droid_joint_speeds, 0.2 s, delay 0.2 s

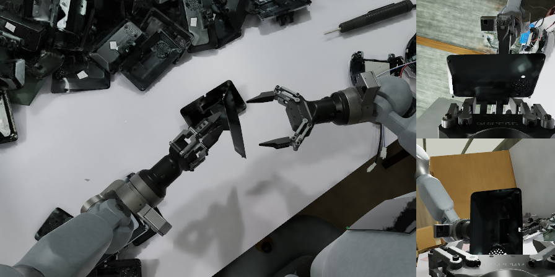R joints -87 68 26 112 26 -6 -57, 349 -17 197, 41 91 4, 90 -39 -20, 102. L joints 157 42 -55 -96 26 -23 -66, 387 37 195, 15 -99 5, -22 -8 -97, 50. Camera 162 222 947, 27 -18 -95, -57 -82 0

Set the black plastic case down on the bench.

[0.12, 0.11, -0.16, -0.02, -0.12, -0.07, 0.11, 0.00, 0.00, 0.00, 0.00, 0.00, 0.00, 0.00, 0.00, 0.82]
